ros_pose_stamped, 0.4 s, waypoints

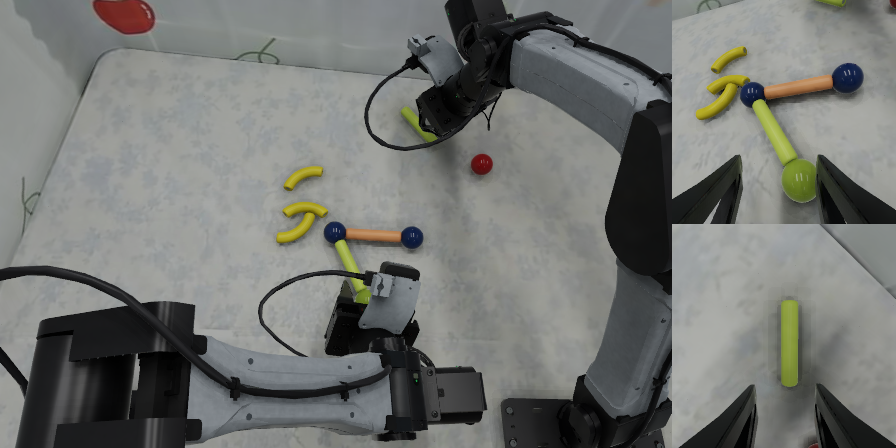R 449 -139 72, 28 22 -93, 60 -80 -1, 41. L 161 -26 71, 82 8 -56, -7 -97 -25, 52. Camera -11 2 696, 40 2 -92, 2 -100 -1
right_pose: {position: {x: 0.4492, y: -0.1393, z: 0.0716}, orientation: {x: -0.933, y: -0.311, z: -0.172, w: 0.061}}
right_gripper: {position: 0.0410}
left_pose: {position: {x: 0.1613, y: -0.0262, z: 0.0705}, orientation: {x: -0.879, y: 0.092, z: -0.459, w: 0.095}}
left_gripper: {position: 0.0522}

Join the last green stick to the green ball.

right_pose: {position: {x: 0.4687, y: -0.1311, z: 0.0337}, orientation: {x: -0.933, y: -0.308, z: -0.175, w: 0.058}}
right_gripper: {position: 0.0398}
left_pose: {position: {x: 0.1518, y: -0.0329, z: 0.0396}, orientation: {x: -0.877, y: 0.124, z: -0.457, w: 0.081}}
left_gripper: {position: 0.0517}
